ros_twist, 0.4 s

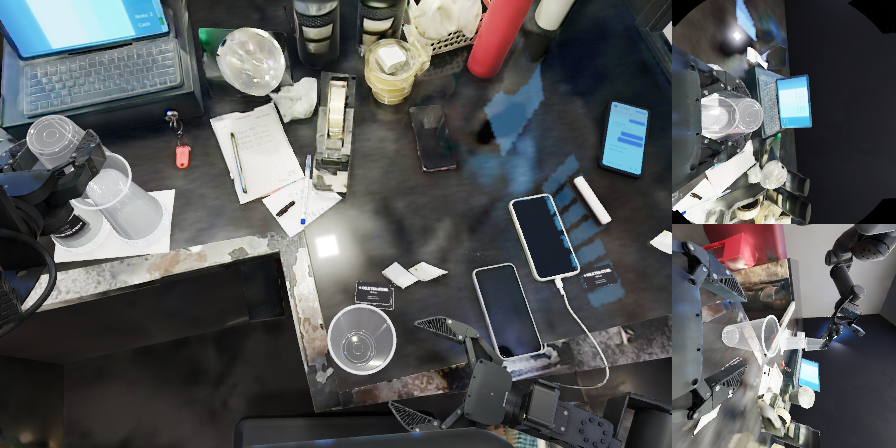R 219 -67 89, 35 92 -19, 93 -36 0, 108. L 457 357 253, 86 13 -49, 14 -99 -1, 64. Camera 154 10 747, 37 0 -93, 1 -100 0

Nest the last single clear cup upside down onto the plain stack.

right_twist: {linear: {x: 0.042, y: 0.113, z: -0.015}, angular: {x: 0.02, y: 0.00, z: 0.00}}
right_gripper: {position: 0.069}
left_twist: {linear: {x: -0.002, y: 0.001, z: -0.143}, angular: {x: 0.01, y: -0.03, z: 0.00}}
left_gripper: {position: 0.048}
